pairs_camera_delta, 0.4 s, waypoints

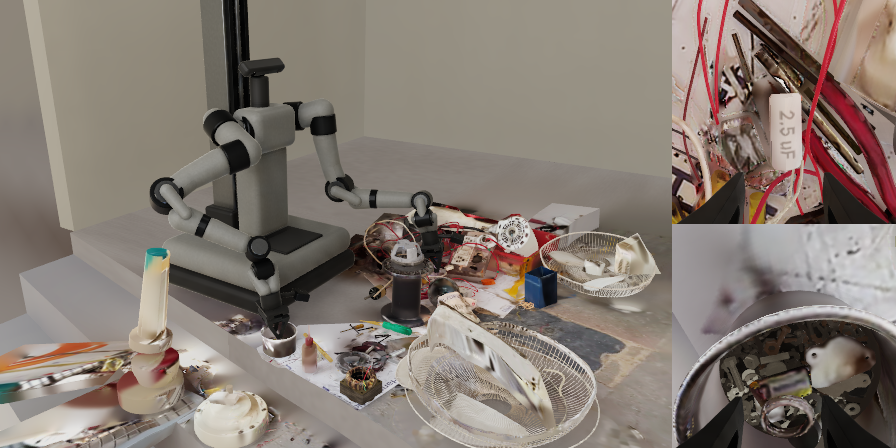R -169 307 1736, 11 91 39, 44 31 -84, 37. L 341 145 2060, 25 93 27, -26 33 -91, 38. Camera 938, 0 -94 -34

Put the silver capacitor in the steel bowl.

R: position x=+4 y=+0 z=-3 rotation rx=-0.1 ry=+0.1 rz=-0.4 grip=-2 | L: position x=+2 y=+5 z=+1 rotation rx=-0.2 ry=+0.1 rz=+0.1 grip=+1
